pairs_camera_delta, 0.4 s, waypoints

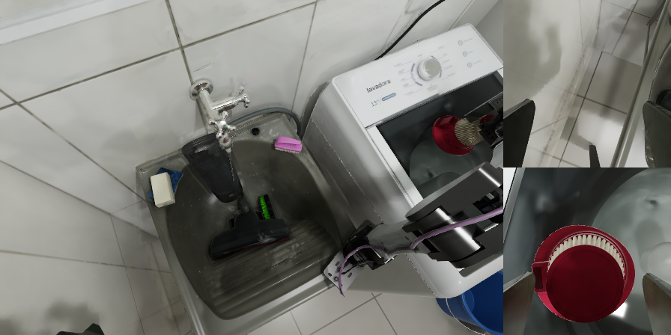R 590 -102 686, 48 -37 79, 65 75 -4, 87. L -266 270 389, -61 -33 72, 70 -66 28, 87. Camera 781, 0 -39 -92

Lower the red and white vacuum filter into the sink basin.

R: position x=+0 y=+1 z=+0 rotation rx=+0.1 ry=+0.1 rz=+0.0 grip=-40 | L: position x=+0 y=+0 z=+0
